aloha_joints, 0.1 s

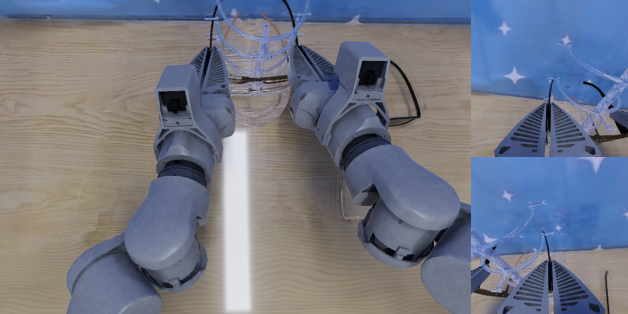R joints -24 -56 -71 -94 104 -23 -34, 759 -203 133, 77 17 -61, 6 -98 -19, 4. L joints 55 -10 26 -82 -37 43 42, 758 -60 133, 85 -12 -51, -3 -98 18, 5. Camera 508 -87 703, 15 -2 -99, -2 -100 1
[0.953, -0.170, 0.459, -1.426, -0.638, 0.747, 0.737, 0.04, -0.416, -0.979, -1.234, -1.644, 1.810, -0.394, -0.586, 0.03]

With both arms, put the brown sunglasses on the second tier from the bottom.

[0.927, -0.160, 0.472, -1.389, -0.660, 0.723, 0.742, 0.00, -0.404, -0.958, -1.238, -1.612, 1.798, -0.404, -0.573, 0.00]
